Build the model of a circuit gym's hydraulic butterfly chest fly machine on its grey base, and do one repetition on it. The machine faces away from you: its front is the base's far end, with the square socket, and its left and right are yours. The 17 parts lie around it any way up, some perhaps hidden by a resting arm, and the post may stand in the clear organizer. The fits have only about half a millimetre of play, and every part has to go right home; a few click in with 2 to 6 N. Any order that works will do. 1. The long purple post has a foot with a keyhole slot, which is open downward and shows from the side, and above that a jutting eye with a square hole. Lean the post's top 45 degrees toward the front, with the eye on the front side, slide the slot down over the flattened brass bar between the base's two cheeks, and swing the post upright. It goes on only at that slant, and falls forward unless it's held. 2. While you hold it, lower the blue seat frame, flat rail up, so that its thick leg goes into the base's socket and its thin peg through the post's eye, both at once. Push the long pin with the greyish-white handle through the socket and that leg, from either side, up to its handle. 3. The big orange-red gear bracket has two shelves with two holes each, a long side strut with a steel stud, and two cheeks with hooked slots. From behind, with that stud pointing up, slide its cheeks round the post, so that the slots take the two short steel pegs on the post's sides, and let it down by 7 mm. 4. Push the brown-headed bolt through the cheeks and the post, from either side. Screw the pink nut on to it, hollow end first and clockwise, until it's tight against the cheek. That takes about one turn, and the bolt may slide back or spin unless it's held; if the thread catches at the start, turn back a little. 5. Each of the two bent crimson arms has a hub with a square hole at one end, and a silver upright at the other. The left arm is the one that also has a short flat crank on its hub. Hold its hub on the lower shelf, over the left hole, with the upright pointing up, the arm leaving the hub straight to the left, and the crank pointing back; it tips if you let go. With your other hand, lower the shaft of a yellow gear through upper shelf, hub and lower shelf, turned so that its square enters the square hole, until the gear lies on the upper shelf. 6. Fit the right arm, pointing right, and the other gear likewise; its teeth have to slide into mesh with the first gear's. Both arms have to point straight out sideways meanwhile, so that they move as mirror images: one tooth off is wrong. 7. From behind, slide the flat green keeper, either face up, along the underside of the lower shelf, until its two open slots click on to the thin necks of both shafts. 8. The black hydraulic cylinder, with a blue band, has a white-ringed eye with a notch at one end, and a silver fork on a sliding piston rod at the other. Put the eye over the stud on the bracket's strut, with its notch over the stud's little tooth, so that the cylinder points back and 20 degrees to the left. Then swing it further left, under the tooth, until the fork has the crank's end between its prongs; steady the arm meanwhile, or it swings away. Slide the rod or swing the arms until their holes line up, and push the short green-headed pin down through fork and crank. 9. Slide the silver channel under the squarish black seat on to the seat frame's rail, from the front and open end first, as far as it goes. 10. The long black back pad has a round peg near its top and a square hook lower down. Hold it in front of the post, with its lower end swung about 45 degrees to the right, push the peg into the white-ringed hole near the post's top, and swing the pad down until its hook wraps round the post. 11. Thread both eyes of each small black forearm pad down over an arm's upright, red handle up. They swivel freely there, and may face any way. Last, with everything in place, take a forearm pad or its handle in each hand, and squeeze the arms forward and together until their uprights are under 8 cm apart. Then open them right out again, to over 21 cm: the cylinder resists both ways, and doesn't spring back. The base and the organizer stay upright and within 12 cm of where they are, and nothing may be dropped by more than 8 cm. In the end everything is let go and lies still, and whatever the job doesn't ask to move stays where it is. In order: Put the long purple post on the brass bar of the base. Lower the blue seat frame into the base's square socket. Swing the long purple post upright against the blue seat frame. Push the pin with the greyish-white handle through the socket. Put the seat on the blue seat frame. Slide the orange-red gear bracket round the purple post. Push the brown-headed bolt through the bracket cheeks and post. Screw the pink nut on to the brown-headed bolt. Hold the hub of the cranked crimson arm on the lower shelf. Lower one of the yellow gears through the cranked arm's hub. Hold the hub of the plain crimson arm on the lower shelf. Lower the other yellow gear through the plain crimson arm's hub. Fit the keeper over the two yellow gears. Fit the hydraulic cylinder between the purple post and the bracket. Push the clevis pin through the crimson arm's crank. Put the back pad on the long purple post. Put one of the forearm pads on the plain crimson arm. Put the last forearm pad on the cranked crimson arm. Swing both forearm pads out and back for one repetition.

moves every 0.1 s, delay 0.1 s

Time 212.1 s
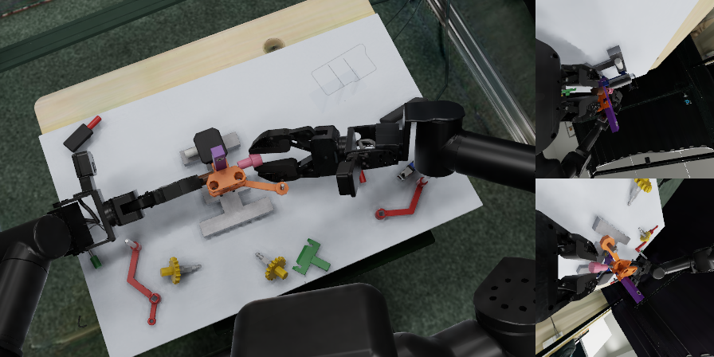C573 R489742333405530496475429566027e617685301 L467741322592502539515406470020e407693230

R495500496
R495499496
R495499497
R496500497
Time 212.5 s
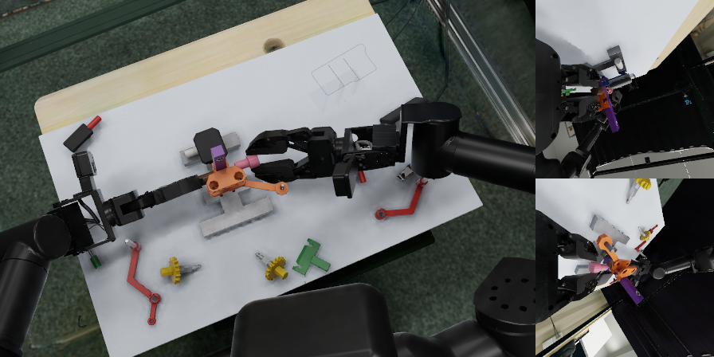C573 R488742332405530496475429566027e616685301 L467741322592502539515406470020e407693230

R498500498
R499500498
R499500498
R499500498
R499500498
R499500498
R499500498
R499500498
hold
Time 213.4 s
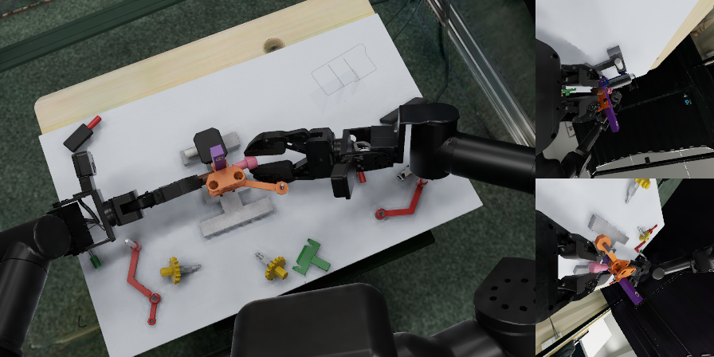C573 R487742332405530496475429566027e616686301 L467741322592502539515406470020e407693230

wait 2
R499499501
R498499501
R498500500
R499500499
R499500499
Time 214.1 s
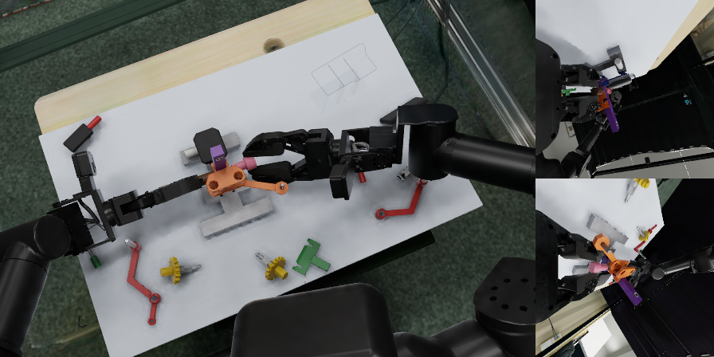C573 R487742331405529496475429566027e616686301 L467741322592502539515406470020e407693230

R498499500
hold
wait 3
R499499500500500499490
R498500501
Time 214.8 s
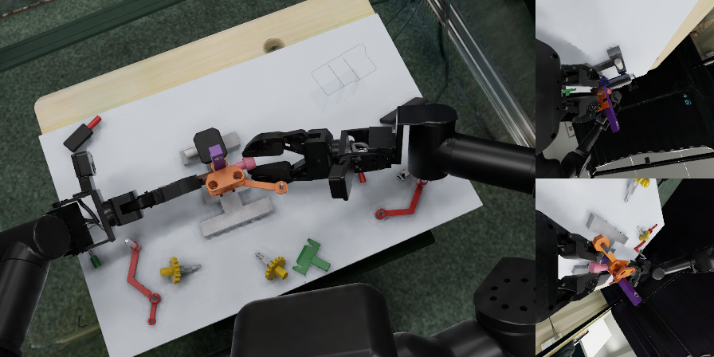C573 R486742331405530496475429566027e616686301 L467741322592502539515406470020e407692230

R499500500
R499500498
R498500499
R497499499
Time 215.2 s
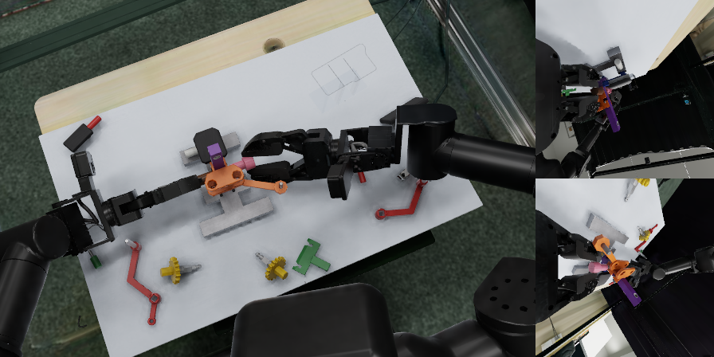C573 R486742331405531496475429566027e616686301 L467741322592503539515406470020e407692230

R497499499 L502499499
R498500499 L502499499
R498500499 L502500500
R498500499 L502500500
